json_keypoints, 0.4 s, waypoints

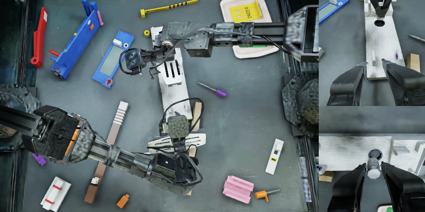R 110 -34 64, 0 -2 -100, 99 13 -1, 20. L -25 -28 55, 86 9 -49, 11 -99 1, 21. Camera -199 8 874, 24 0 -97, -4 -100 -1
{"right": {"points": [110.8, -32.1, 183.7, 90.5, -36.6, 63.8, 130.1, -31.4, 63.6]}, "left": {"points": [-129.2, -39.1, 113.9, -23.1, -48.5, 54.9, -27.8, -7.4, 54.5]}}

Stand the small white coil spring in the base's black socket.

{"right": {"points": [114.9, -31.7, 173.7, 104.5, -33.4, 53.7, 124.3, -31.0, 53.6]}, "left": {"points": [-128.9, -39.4, 114.4, -23.2, -48.5, 54.6, -28.1, -7.1, 54.3]}}
